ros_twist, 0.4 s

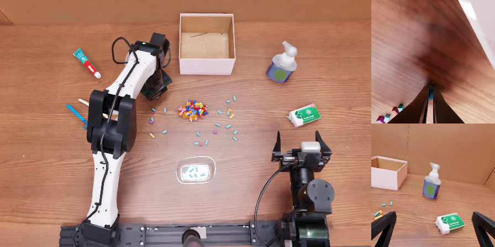R 242 -269 178, 99 -9 -10, -7 -98 21, 91. L 450 126 13, -3 0 -100, 64 -77 -2, 6. Camera 24 31 909, 34 0 -94, -2 -100 0

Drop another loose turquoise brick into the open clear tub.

right_twist: {linear: {x: 0.000, y: 0.000, z: 0.000}, angular: {x: 0.00, y: 0.00, z: 0.00}}
right_gripper: {position: 0.091}
left_twist: {linear: {x: -0.006, y: 0.001, z: 0.063}, angular: {x: -0.01, y: -0.06, z: 0.00}}
left_gripper: {position: 0.001}
